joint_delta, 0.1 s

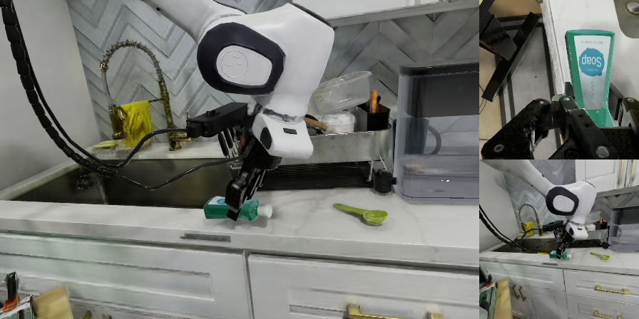R joints -10 4 -8 -126 21 112 34, 455 -74 42, -19 39 -90, 89 45 0, 37. Camera 188 -498 306, 52 79 -32, 81 -58 -11

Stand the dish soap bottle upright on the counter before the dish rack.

R522432515458430557553463
